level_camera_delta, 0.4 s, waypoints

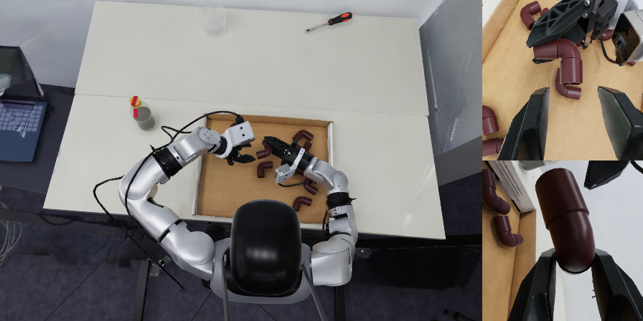R 87 884 351, -87 1 50, 9 -98 18, 22. L 38 853 307, 73 68 8, 24 -15 -96, 38. Camera 1003, 2 95 32, 100 -2 0

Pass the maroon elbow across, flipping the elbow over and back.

R500500500500500500488 L519518502499500497501
